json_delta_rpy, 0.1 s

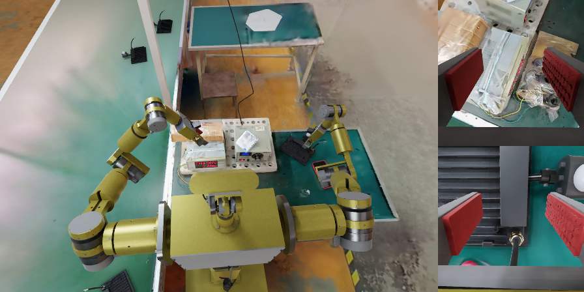R 574 -541 63, 13 14 -98, 72 -69 0, 58. L 462 63 362, 17 -43 -89, -94 -35 -1, 55. Camera -192 18 1323, 53 -2 -85, -7 -100 -2

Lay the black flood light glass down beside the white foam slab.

{"right": {"position": {"x": -1.1, "y": -0.7, "z": 19.6}}, "left": {"grip": 0.68}}
